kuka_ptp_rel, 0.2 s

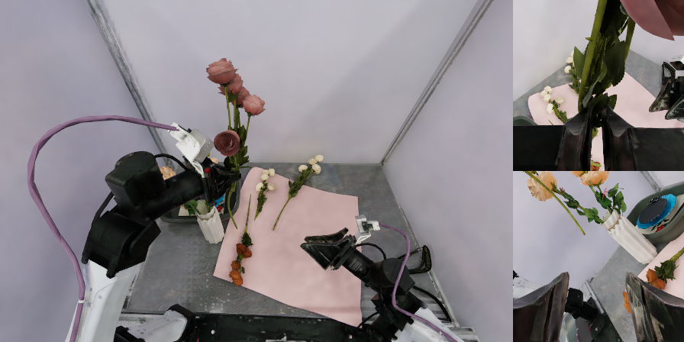R joints 36 39 21 29 -16 52, 193 -68 293, 60 78 18, 61 -30 -74, 59. L joints -21 70 107 -43 27 2, 259 123 505, 65 -75 -9, -75 -66 4, 6. Camera -48 55 884, 64 4 -77, 3 -100 -2

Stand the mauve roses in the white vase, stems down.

R: PTP_REL {A1 1.63, A2 -0.21, A3 -0.23, A4 0.97, A5 2.92, A6 -0.32}
R: GRIP(59.9)
L: PTP_REL {A1 0.04, A2 0.01, A3 0.19, A4 -0.22, A5 -0.03, A6 0.17}
L: GRIP(0.0)
